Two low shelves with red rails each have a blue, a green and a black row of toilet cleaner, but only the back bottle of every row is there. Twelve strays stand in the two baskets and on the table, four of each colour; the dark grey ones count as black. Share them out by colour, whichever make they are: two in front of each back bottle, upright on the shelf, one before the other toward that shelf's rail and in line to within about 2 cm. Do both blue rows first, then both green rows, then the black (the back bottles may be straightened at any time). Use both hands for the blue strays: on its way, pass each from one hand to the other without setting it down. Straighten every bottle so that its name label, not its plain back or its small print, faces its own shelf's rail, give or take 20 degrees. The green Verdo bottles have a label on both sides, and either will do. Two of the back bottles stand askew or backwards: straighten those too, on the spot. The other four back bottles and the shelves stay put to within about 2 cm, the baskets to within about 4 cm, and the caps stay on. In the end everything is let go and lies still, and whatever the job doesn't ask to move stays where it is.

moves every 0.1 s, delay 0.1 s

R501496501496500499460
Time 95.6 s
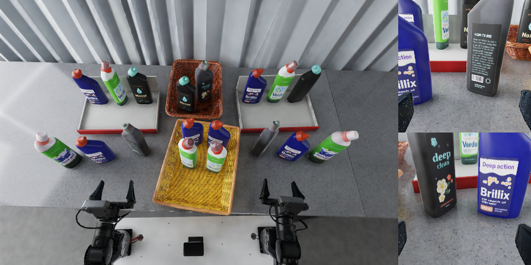C564 R579709296510518598599507489100 L429703297504512599600498496100

R502492502493500498460
R506480507488501496471
R509466511487502494491
R514450522488502491500
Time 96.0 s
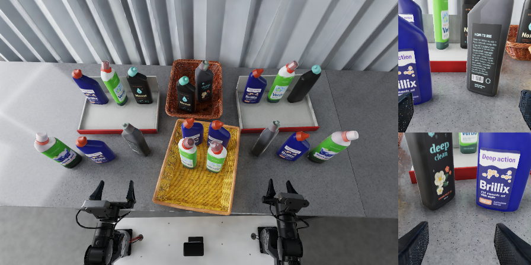C564 R579708296510529595599505488059 L429703297504512599600498496100

R518441531489503489500
R521434539493503486500
R523431543497503485500
R525432546500504484500
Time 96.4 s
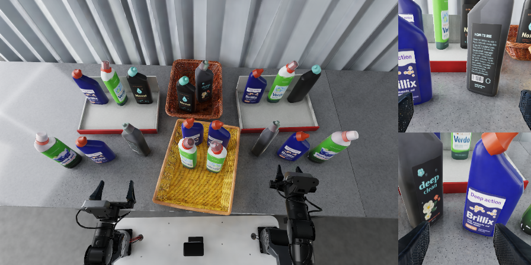C564 R585689308517539590599491486058 L429703297504512599600498496100

R526432547502504484500
R529437550503505483500
R531441552502504482500
R535450555500505481500
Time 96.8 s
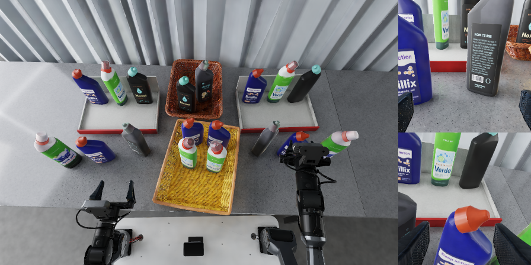C564 R593672325526538589595475483058 L429703297504512599600498496100

R536456557498504480500
R534459558499504481500
R533462558500503482500
R531463558502503483500
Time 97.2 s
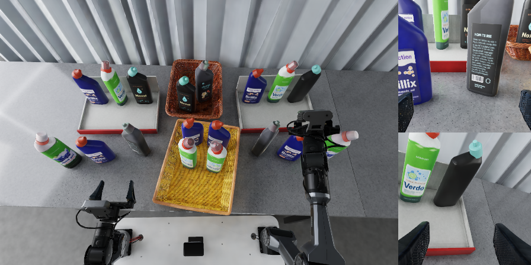C564 R603666347535539585589458483058 L429703297504512599600498496100

R530462557503503484500
R526466560505502485500
R524470562506501487500
R521478557507499489500
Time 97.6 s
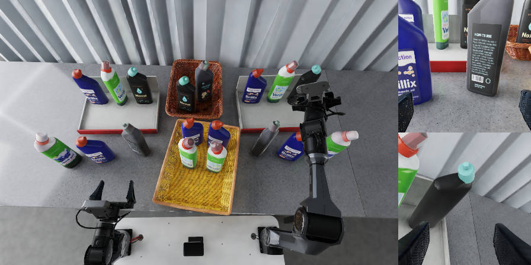C564 R612667372539538584583447485058 L429703297504512599600498496100

R519481549507499491500
R515484535506499493500
R513484524505500495500
R509472508506500495500
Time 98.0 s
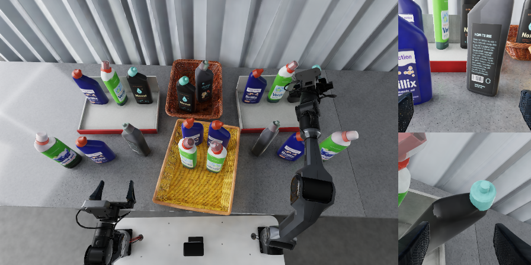C564 R616678388538539584582444488058 L429703297504512599600498496100

R507459496508501496500
R505449489510501496500
R504444487510501496500
R503444487510501496500
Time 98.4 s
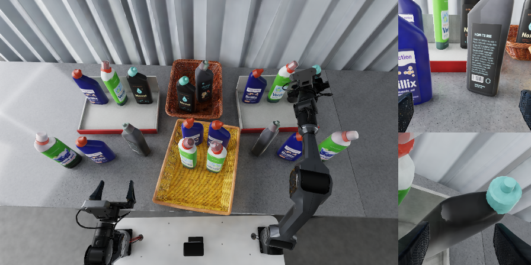C564 R617683392538541583582443491058 L429703297504512599600498496100

R504445486510502496500
R503451486509502497500
R503462488507502498500
R502477491504501499500
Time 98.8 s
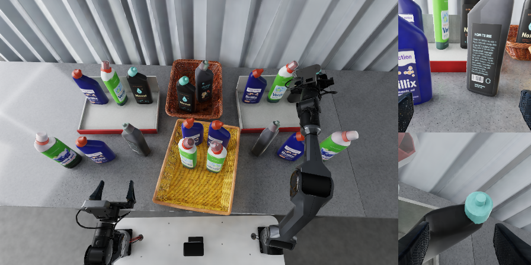C564 R617673391539534585581442487058 L429703297504512599600498496100

R501491495
hold
R500504500
R500503501
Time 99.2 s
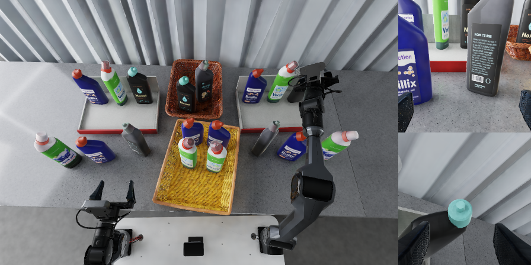C564 R618668389540532586580442484058 L429703297504512599600498496100

R499503501
R499503501
R500502501
R500502501
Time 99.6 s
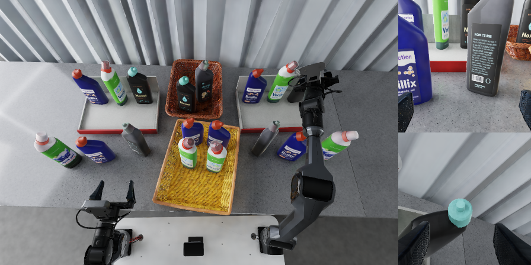C564 R618669389540532586580442484058 L429703297504512599600498496100

R500502501
hold
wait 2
R504503509500499499500
R508505517
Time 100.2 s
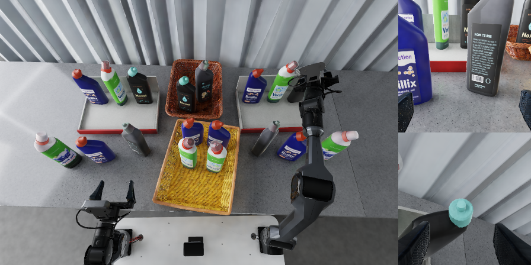C564 R618669390540532586580442484058 L429703297504512599600498496100

R512507524
R512508527
R511507524
R509506520
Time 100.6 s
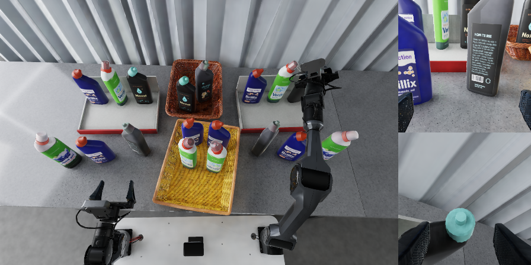C564 R622672397539532586580442485058 L429703297504512599600498496100

R505504514
R503501509
R501497504501499500460
R500495502501499500460
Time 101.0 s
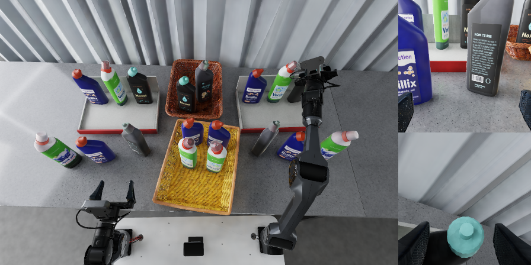C564 R624675402539533586580442486051 L429703297504512599600498496100

R500495500501499500460
R499498500501500500471
R498497500501500499471
R498497500501500499471
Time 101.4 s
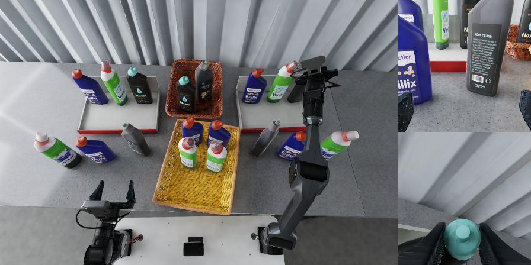C564 R624675402539533586581442486030 L429703297504512599600498496100

R496480500505498497490
R493463499510496495490
R493442495514494494490
R492421491518492493490
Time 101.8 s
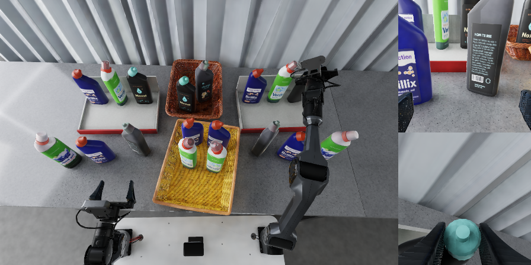C564 R624675402539533586580442486030 L429703297504512599600498496100

R495419489518491493490
R497418486519491494490
R499422485519492495490
R500426486519492496490
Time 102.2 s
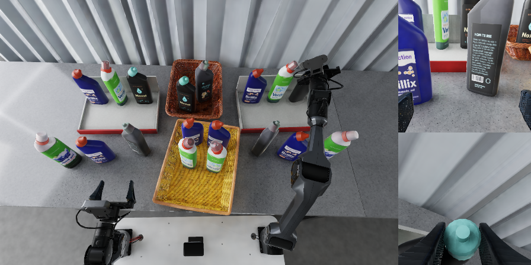C564 R624672402530533589581441494030 L429703297504512599600498496100

R501431487519492496490
R501435487518492497490
R500438487516492498490
R500441487515491500490
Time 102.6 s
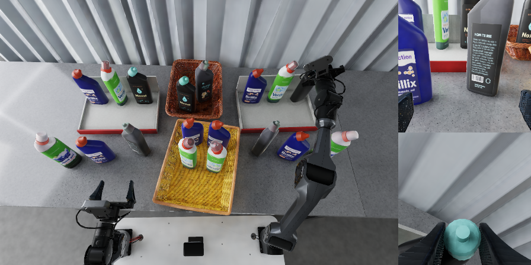C564 R624671401519532593581442503030 L429703297504512599600498496100

R497445488514487501490
R495448490513483501490
R492448491514480502490
R489448492514479502490
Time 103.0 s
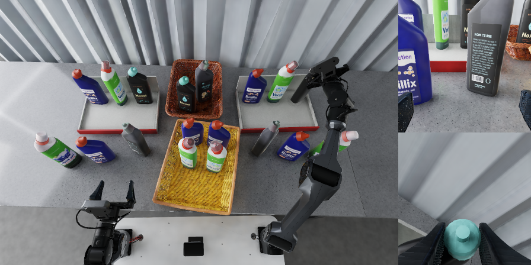C564 R624670400501532595580443518030 L429703297504512599600498496100

R486449491514481502490
R485448491513484503490
R486455491513491504490
R488461492512496505490
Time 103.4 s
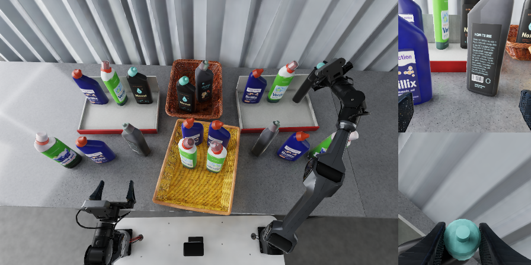C564 R624669400486530594575442530030 L429703297504512599600498496100

R489462492512498506490
R490458492512499506490
R490450491514500505490
R490446491514500505490
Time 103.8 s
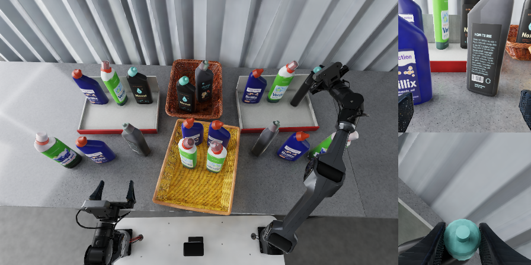C564 R624675399484532593575443533030 L429703297504512599600498496100

R490456493511499505490
R490467495508498504490
R490475495506497504527
R490484496504497504527
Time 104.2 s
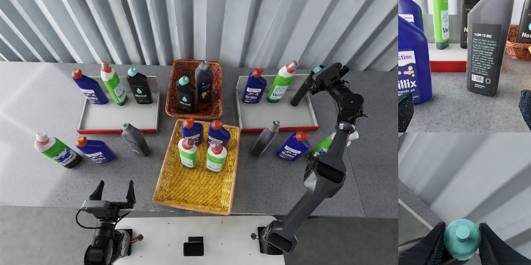C564 R624675399484532594575442532033 L429703297504512599600498496100

R491486487503496504522
R492490480501496506500
R494488469501496507500
R494482462501495508500
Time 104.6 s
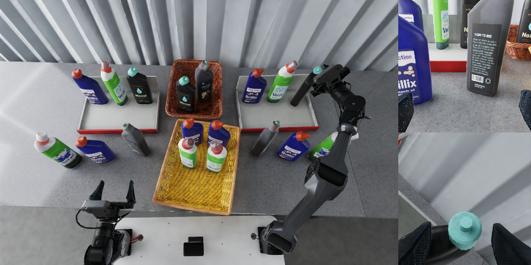C564 R625675394485534593573441533055 L429703297504512599600498496100

R491483467498502511500
R489487475494510514500
R487493484493515516500
R487498491493517516500
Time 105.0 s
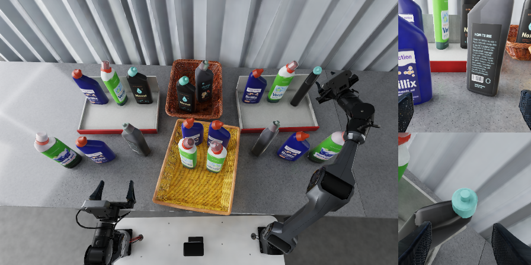C564 R626672384493539592580447529055 L429703297504512599600498496100

R487500495494518515500
R489500496496518515500
R490499497498518513500
R492498498500517512500
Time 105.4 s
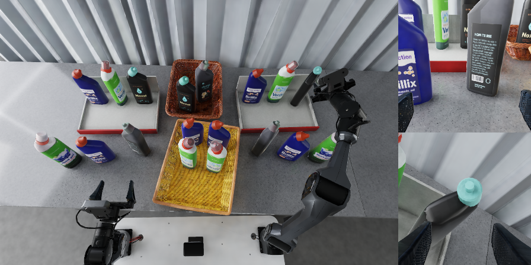C564 R624673383506546589588456517055 L429703297504512599600498496100

R492497500502517511500
R492497501503516510500
R492496502505515509500
R493496502506514507500
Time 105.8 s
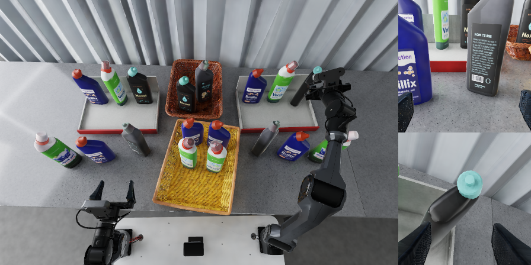C564 R622674382520549585593464499055 L429703297504512599600498496100

R493495502507513506500
R493494503507513506500
R493494503508512505500
R493494504508511505500
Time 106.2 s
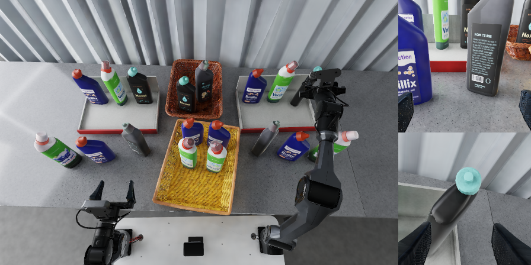C564 R620674382531548582593469483055 L429703297504512599600498496100

R493494504509510504500
R493494504509510504500
R494493504509509503500
R494492504510509503500
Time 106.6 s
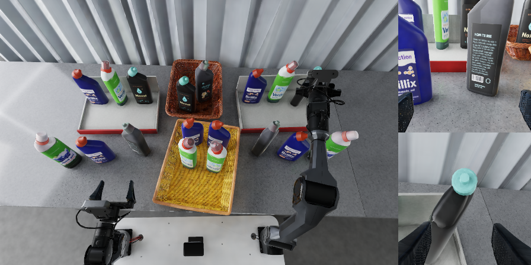C564 R619674382539544581592473471055 L429703297504512599600498496100

R495492506510508503500
R496493508511508503500
R499495511509505502500
R502498515506503501500
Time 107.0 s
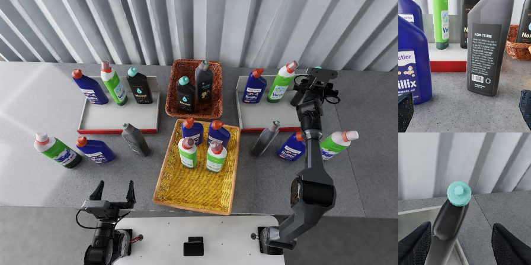C564 R618670384546535582589482457055 L429703297504512599600498496100

R502503513
R501503508
R500502504
R500500503
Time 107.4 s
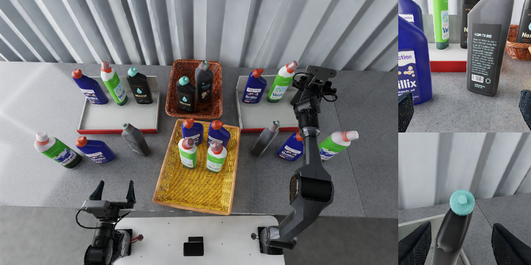C564 R618671386547534582589483457055 L429703297504512599600498496100

R500500502
R500500502
R500501502
hold
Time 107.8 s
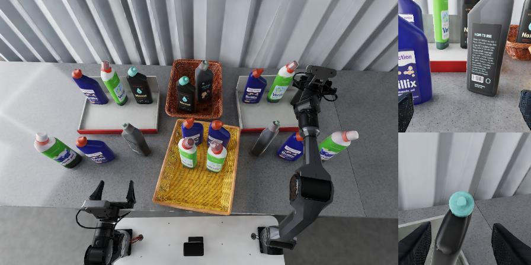C564 R619671387547533582588482456055 L429703297504512599600498496100

hold
hold
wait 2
R505500508501499499500
R509500517502497499500
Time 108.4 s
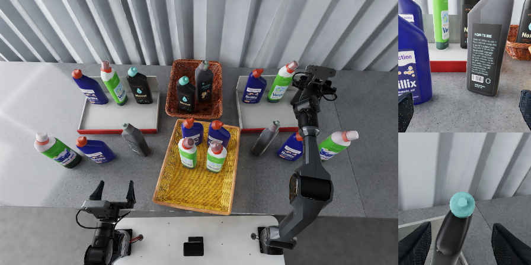C564 R619671388547533582588482457055 L429703297504512599600498496100

R512503525502496499500
R516505528501497499500
R516506524
R514506520
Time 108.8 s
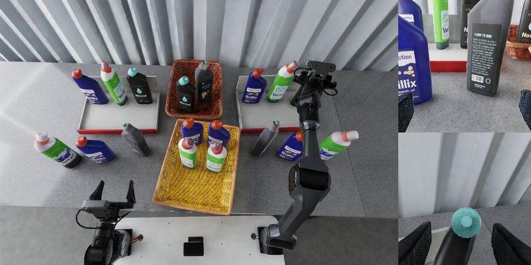C564 R623674397545532584589481459055 L429703297504512599600498496100

R510504512500500501500
R507502507
R505498501500501501460
R503495499501500501460
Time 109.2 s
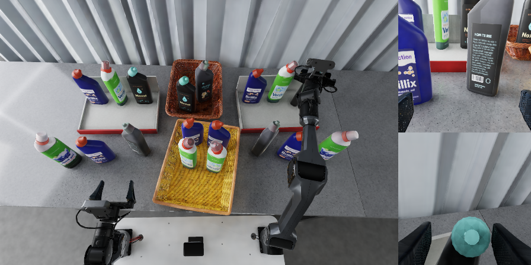C564 R625677401545533583589481460048 L429703297504512599600498496100

R503493497501500501460
R501494498501500501471
R501494498501500500471
R501494498502500500471
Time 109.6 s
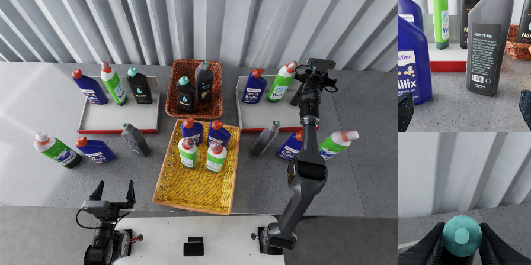C564 R625677401545533583589481459031 L429703297504512599600498496100

R498479498506498498490
R495463498509496496490
R493444496513494494490
R492424494517491493490
R493419493518489493490
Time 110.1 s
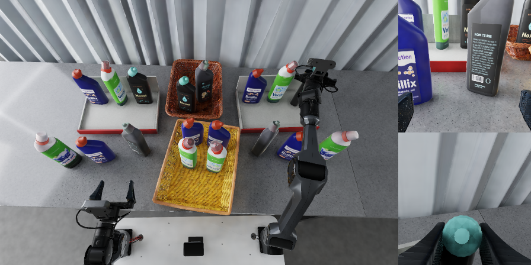C564 R625677401543533584590480461031 L429703297504512599600498496100

R493414491520488493490
R494418490520488494490
R495424490521489494490
R497430491520490495490
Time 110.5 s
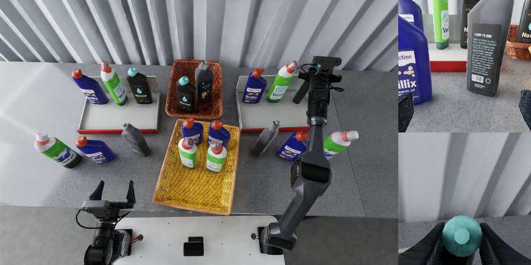C564 R625672401535532588593481470031 L429703297504512599600498496100

R499433491520492495490
R501437490518493496490
R502438490518493497490
R502442490516492498490
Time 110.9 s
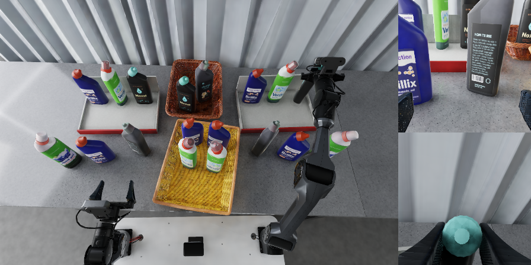C564 R625671401524531592597482481030 L429703297504512599600498496100

R501445491515492499490
R498448493514489500490
R496453495513486501490
R494454495513483501490
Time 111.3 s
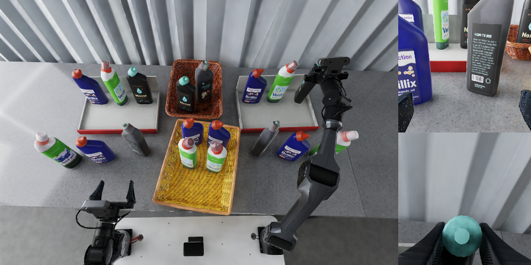C564 R624669400509531595598482497030 L429703297504512599600498496100

R491453494514482502490
R490451493514485502490
R489449493514488503490
R491456493513493504490
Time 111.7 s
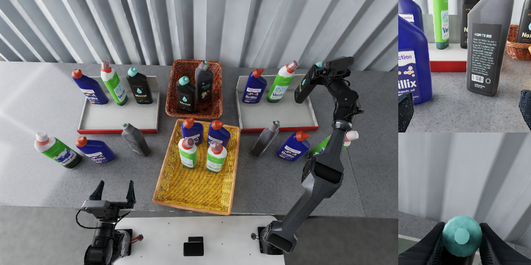C564 R624670400492530595597482514030 L429703297504512599600498496100

R494463494512498505490
R494466494512500505490
R495465494512501506490
R495457493513501505490
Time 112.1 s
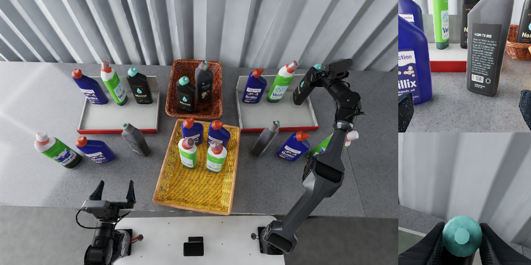C564 R624676401488532594597483518030 L429703297504512599600498496100

R495449493514501505490
R495454494512501505490
R495464495509500505490
R494473495507499504526
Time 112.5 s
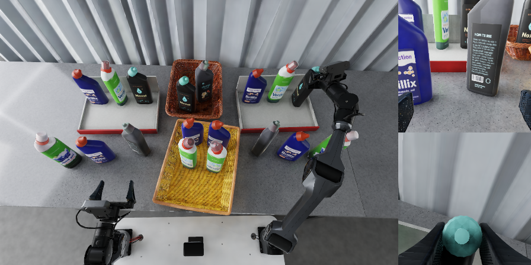C564 R624677401488532594597483518030 L429703297504512599600498496100

R494481496505499504526
R495482487504498504523
R496489478501498506506
R497491468500498508500
